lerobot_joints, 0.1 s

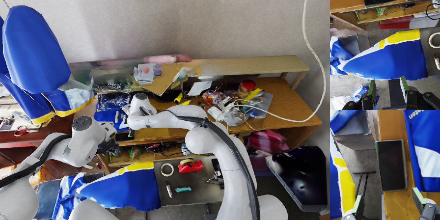R joints 14 56 34 -74 -14 135 -52, 596 259 97, -2 34 -94, 100 9 1, 87. L joints -35 -55 43 -161 41 120 -21, 348 321 257, 17 0 -99, 1 -100 1, 48. Camera -101 41 1079, 67 -3 -75, -6 -100 -1
{"right_j1.pos": 14.1, "right_j2.pos": 56.3, "right_j3.pos": 33.9, "right_j4.pos": -74.5, "right_j5.pos": -14.1, "right_j6.pos": 134.9, "right_j7.pos": -52.3, "right_grip.pos": 100, "left_j1.pos": -34.5, "left_j2.pos": -54.8, "left_j3.pos": 43.2, "left_j4.pos": -160.9, "left_j5.pos": 40.5, "left_j6.pos": 119.7, "left_j7.pos": -21.5, "left_grip.pos": 55}

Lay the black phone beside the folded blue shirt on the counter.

{"right_j1.pos": 10.2, "right_j2.pos": 50.6, "right_j3.pos": 35.7, "right_j4.pos": -82.6, "right_j5.pos": -13.0, "right_j6.pos": 136.4, "right_j7.pos": -52.6, "right_grip.pos": 100, "left_j1.pos": -34.5, "left_j2.pos": -54.8, "left_j3.pos": 43.2, "left_j4.pos": -160.9, "left_j5.pos": 40.5, "left_j6.pos": 119.7, "left_j7.pos": -21.5, "left_grip.pos": 55}
